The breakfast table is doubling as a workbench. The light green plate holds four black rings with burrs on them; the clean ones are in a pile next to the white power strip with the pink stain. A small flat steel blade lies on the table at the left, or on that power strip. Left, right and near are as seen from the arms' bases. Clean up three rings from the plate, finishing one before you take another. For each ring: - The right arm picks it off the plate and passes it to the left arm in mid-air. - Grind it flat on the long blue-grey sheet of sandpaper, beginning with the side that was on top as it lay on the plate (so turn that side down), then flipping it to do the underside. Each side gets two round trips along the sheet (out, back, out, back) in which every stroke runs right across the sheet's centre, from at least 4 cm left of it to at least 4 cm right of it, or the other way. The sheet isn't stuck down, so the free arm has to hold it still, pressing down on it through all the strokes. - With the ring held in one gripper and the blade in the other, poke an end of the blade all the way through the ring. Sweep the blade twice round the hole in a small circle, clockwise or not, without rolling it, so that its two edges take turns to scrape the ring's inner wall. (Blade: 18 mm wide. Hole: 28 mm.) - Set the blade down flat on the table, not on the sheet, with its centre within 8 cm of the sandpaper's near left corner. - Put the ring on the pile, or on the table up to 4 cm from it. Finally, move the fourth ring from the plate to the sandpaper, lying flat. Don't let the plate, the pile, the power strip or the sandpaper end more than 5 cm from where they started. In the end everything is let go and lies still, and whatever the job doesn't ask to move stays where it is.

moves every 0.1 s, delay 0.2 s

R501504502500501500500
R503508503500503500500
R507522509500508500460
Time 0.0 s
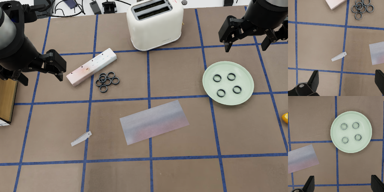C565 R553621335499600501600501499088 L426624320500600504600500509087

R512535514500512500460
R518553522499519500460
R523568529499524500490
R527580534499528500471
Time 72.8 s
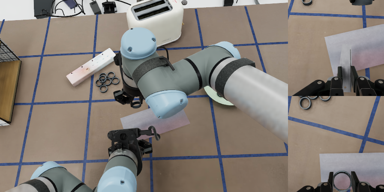C565 R477675326487599503592512536031 L472686295497585553600498509017

R459527539522457518490 L467518487473490495490
R459527539522457518490 L478520492473490495490
R459527538522457518490 L487521497473489495490
R460527538522457518490 L492523499474490496490
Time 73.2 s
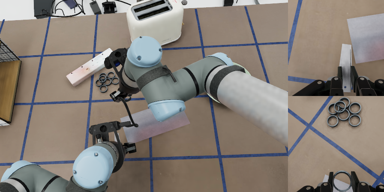C565 R468680334471595511574515565031 L463690291497594535599497517017

R461527537521458518490 L496526501475490496490
R465530534519462516490 L498527501479492497490
R469533530517467514490 L499528502482493497490
R477535523513475511490 L499525501487495498490
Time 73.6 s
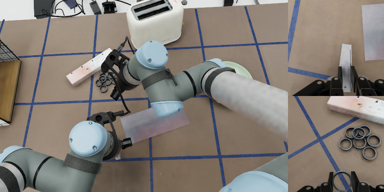C565 R458687343453587513544510589031 L460695290498599514597498525017

R483536517510482508490 L500522501492496499490
R490532511507488505490 L500516501495498499514
R495527507504493503490 L500511501497499500509
R498520504502496501490 L500506501499499500509
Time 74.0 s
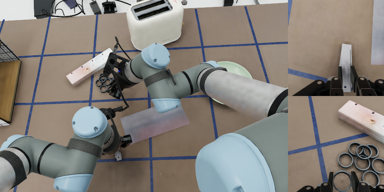C565 R452695349442580511522502598031 L460701291500600502595500530017

R499513502 L500503501499500500509
R500508501
R501504501
R501502501
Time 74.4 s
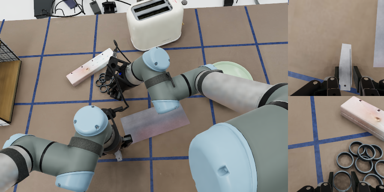C565 R450700351440579510517500599031 L460703291500600500595500531026

hold
hold
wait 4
R500500500500500500514 L500498500
R500500499500500500510 L500495500
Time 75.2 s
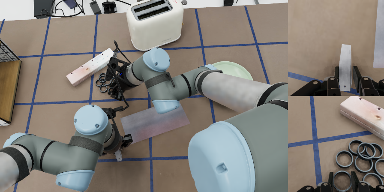C565 R451701351440579510517500599031 L460703291500600500595500530026

R500500499500500500510 L500486500
R500499499500500500510 L500477500
R500494499500500500509 L500466500
R500489499 L500459500
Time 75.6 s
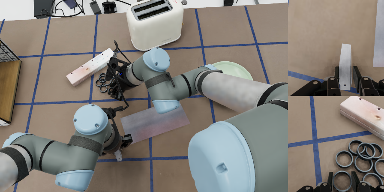C565 R451701351440579510517500599037 L460702291500600500595500530026

R503479500499502500500 L500459500
R507470500499504500500 L500461500
R520467499496511499500 L500471500
R533467499494517498500 L500479500
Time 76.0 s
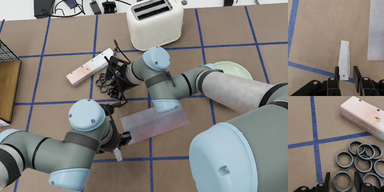C565 R451699351440579510517500599041 L460694291500600500595500530026

R552473498490526496500 L500487501
R567479497488534495500 L500492501
R580485496485540493500 L500496501
R588489495484544493500 L500498500
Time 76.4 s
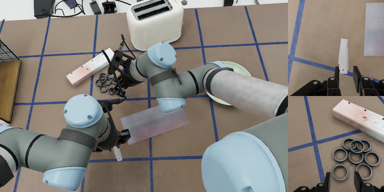C565 R458692350443581514530505595041 L460688291500600500595500530026

R593491495483546492500
R596493495483548492500
R597494494482548492500
R597494494482549492500
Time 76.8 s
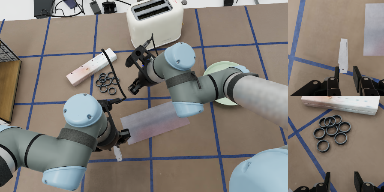C565 R478689349454586521561514578041 L460687291500600500595500530026

R598494493482549492500
R598494493482549492500
R598494493483549492500
R597494493483548492500
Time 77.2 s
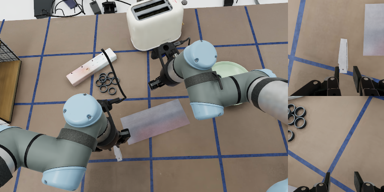C565 R501688348469592523588518545041 L460687291500600500595500530026

R597494492483548492500
R597494492482548492500
R596495492482548493500
R595495492482548493500
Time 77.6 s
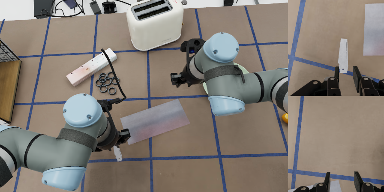C565 R525687347484597518599515504041 L460687291500600500595500530026

R586499494485543493500
R577504494486539494500
R559509496490530495500
R544513497492522496500
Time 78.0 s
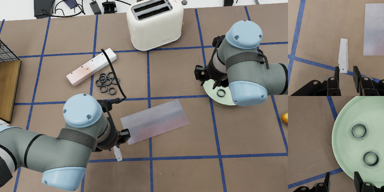C565 R547686345495600508593507464041 L460687291500600500595500530026

R528514498495514497500
R517513499497508498500
R509509499498504499500
R504506500
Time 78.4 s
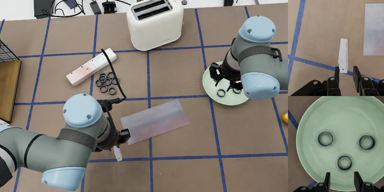C565 R559689344500600501584501445041 L460687291500600500595500530026

R502504500
R501502500
hold
hold
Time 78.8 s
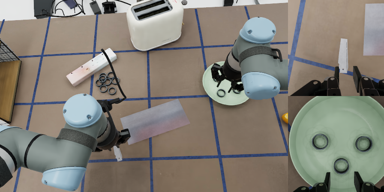C565 R560691343500600500582500443041 L460687291500600500595500530026

hold
R501503500
R501505500
R501513501
R500520501499500500500
R500526500
R500530500
R500528499
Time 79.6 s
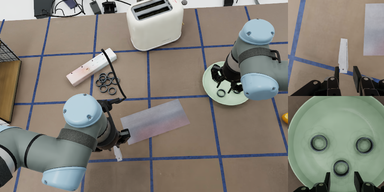C565 R561693344500600499582499443041 L460687291500600500595500530026

R500524499
R500517499
R500512499
R500507499
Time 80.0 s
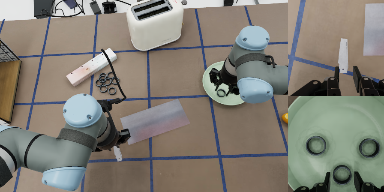C565 R561700344500600499582499443041 L460687291500600500595500530026

R500504499
R500502499
hold
hold
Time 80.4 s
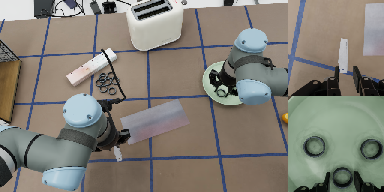C565 R561702344500600499582499443041 L460687291500600500595500530026

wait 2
R500500500500500501460
R500500500500500501460
R500500500500500501460 L501499501501499499500
R500499501 L501498501
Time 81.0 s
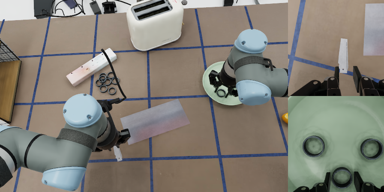C565 R561702344500600498582499443041 L460687291500600500595500530026

R500498501500500500469 L504494504505496496528
R500497500500500500469 L506490506509494493528
R499491500499500500469 L511483510515490488528
R499484501 L515476513520487484527
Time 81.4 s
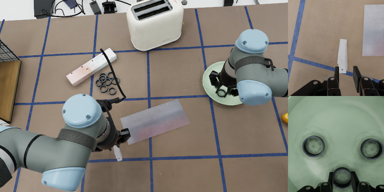C565 R561702344499600498582500443032 L460687291501600501595499531026

R493472499497501502490 L519470516524483480513
R488463498494501505490 L521466519527481478500
R475454494487502511490 L523463520529480476500
R464447491481502516490 L523461520530479475500
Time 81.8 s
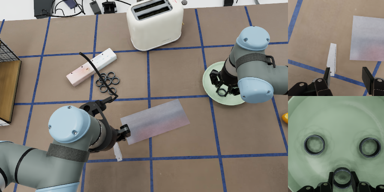C565 R560699343499600497582499443032 L463682294512598517590482540054

R451443487474503522490 L523460520531479474500
R442441484469504526490 L523459520531479474500
R435439482465505529490 L523458519531479474500
R432440481462505531490 L524459519531479474500
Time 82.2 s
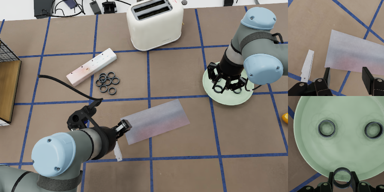C565 R553688341486598483581501441032 L469673300525586544576454546054

R430439481461505532490 L523458518531478474500
R429438481461505532490 L523458518531478474500
R428438482461505533490 L522458517532478473500
R428438482460505533490 L522459517532479473500
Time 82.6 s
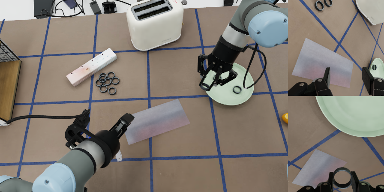C565 R537674337462581456578503438032 L475663305531565569555428543054

R428438483460505533490 L522459517532479473500
R429438483460505532490 L522459517532479473500
R431442483463505530490 L522461518530480474500
R434446483465504528490 L523464518528481476500
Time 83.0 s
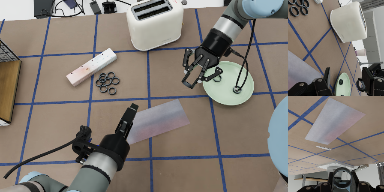C565 R519659332441549436575503434032 L480653310528537588531409528054

R442456482472504523490 L524471520523484480500
R449465482478503518490 L525477521519487483500
R462477484485502512490 L524485521513491488500
R472486486490501507490 L523490520508494492500
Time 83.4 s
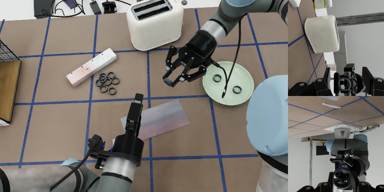C565 R504646328431513429572501431032 L486644316518510598509401509054

R482492490494500504490 L518495516505497495500
R489496493497500502490 L513497512502498498500
R493498496 L508499508
R496500497 L505500504
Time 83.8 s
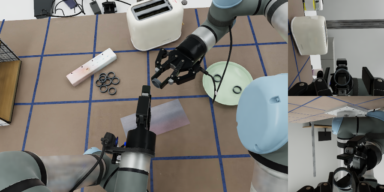C565 R496641325429501429571500429032 L491641320512501599501400501054

R498500498 L503500502
R499500498
R499500499
hold
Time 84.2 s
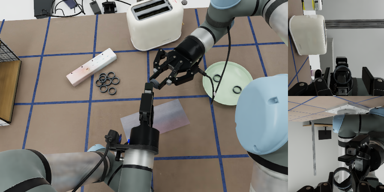C565 R495641324429500429571500429032 L493641322511500599500400500054

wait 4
L500501501
hold
L501502504
L501503507500499499500
L502503509
L502503509
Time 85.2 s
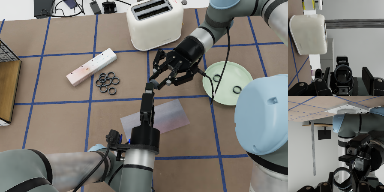C565 R495641324430500429571500430032 L493642322512500599501400500054

L501502508500498500500
L501502506
L500501504500499500460
L500501502501499500460
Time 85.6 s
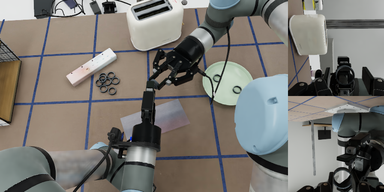C565 R495641324430500429571500430032 L494642324510500599500400500054

L500500501501500500460
hold
L500499500500500500461
L500499500500500500469
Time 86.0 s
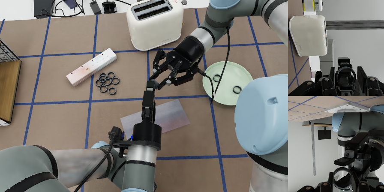C565 R495641324430500429571500430032 L494643325510500600500400500031

L500499500500500500469
L500500500500500500469
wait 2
R500500500500500500523
R500500500500500500523
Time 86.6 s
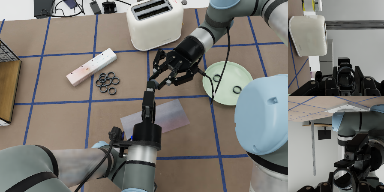C565 R495641324429500429571500429031 L494643325510500600500400500031

R500500500500500500523
R501500500500500500523
R503501503501500500518 L498501498499500501490
R506502506 L496502496499501502490
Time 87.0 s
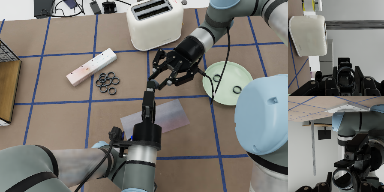C565 R495641324429500429571500429044 L494643325510500600500400500031

R511507509505497502500 L492509493495502507490
R515513512509495504500 L490516491492503512490
R518524512517490508500 L488527490487506520490
R520534512524487511500 L488537490483508527490
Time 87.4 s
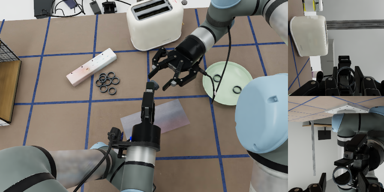C565 R496642325430500429571501430054 L493643324511501599502400501031

R520544510531483514500 L488545490479510533490
R520551508536480516500 L488551491476511537490
R519556506539478518460 L488555491475512540490
R519559505541476518460 L488557491474512541490
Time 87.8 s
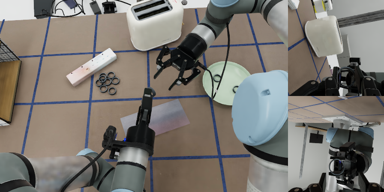C565 R501649327437508423577519439054 L490651322514517598523404513031

R519560505542476519460 L488558491473512542490
R518561505542476519490 L488558490473512542490
R518561506542476519460 L487558490473512542490
R518559506542476519475 L487557490473513542490
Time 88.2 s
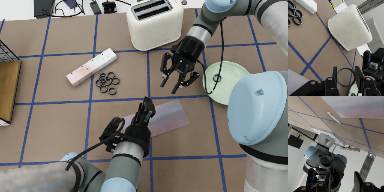C565 R506663329449527418581547465033 L488664320513542590555422528031

R518559506542476519486 L486556491473513542490
R517559506542476519486 L487556491473513542490
R516558506540477517500 L488555492475512539490
R515558506537479516500 L489555492477511537490
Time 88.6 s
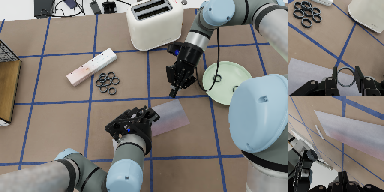C565 R511678330459548422575566501002 L485678318503564577581454535031

R512553505530483513500 L491551493481509530490
R509549504524486510500 L492549495485507524490
R506540502516491507500 L495540496490504516490
R504531502510494504500 L497533497494503510490
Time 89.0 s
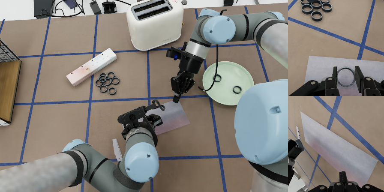C565 R514693331464565433563570534001 L482691316488576564594487533031

R502521501506497502500 L498523498497501505490
R501513501503499501500 L499516499498501503490
R501509500 L500510500
R500505500 L500506500
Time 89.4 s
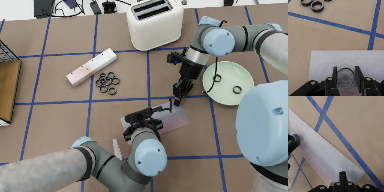C565 R515701332465570438557568545001 L481699315482579559595499531031

R500503500 L500503500
R500502500
hold
hold
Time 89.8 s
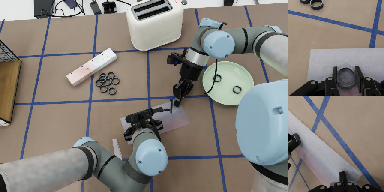C565 R515702332465571439557568546000 L481701315481579559595500530031

hold
hold
hold
hold
hold
L500501500
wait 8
L502501500
L503500501
L507500502
L510500503
L515501504
L518501505
L521501506
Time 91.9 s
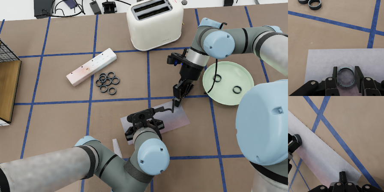C565 R515702332464571439557568546000 L482701316481579559595501530031

L523501506
L524501506
L524501507
L524501507
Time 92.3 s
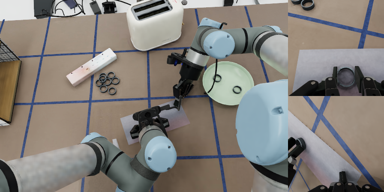C565 R515702332464571439557568546000 L487701318481579559595501530031

L524501507
L524500507
L524500507
L524500506
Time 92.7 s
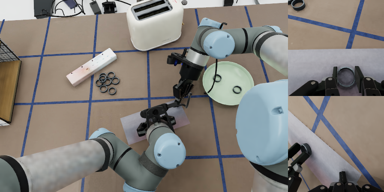C565 R515702332464571439557568546000 L493701319481579559595501530031

L524500507
L524501507
L523501507
L521501506
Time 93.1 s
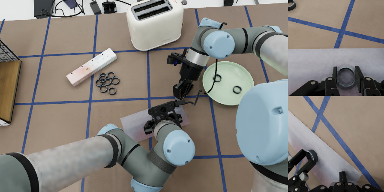C565 R515702332464571439557568546000 L498701321481579559595501530031

L519501506
L516501504
L513501503
L507501501
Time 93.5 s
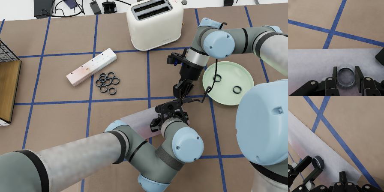C565 R515702332464571439557568546000 L503701323481579559595501530031

L502500500
L496500498
L492500497
L486500495
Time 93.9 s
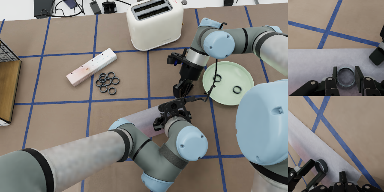C565 R515702332464571439557568546000 L505701323481579559595501530031

L481500493
L478500493
L476500492
L475500492
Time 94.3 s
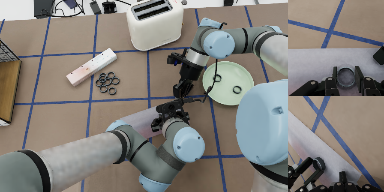C565 R515702332464571439557568546000 L503701323481579559595500530031

L475500492
L475500492
L475500492
L475500492
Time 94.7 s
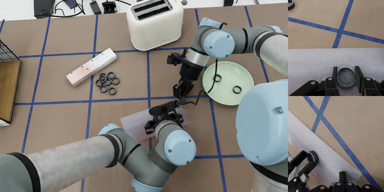C565 R515702332464571439557568546000 L498701321481579559595500530031

L475500492
L475500491
L475500491
L475501491
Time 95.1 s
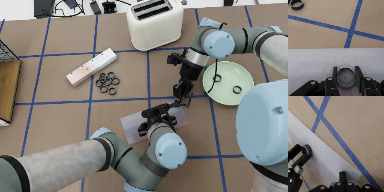C565 R515702332464571439557568546000 L491701319481579559595500530031

L475501492
L477501492
L478501493
L482501494
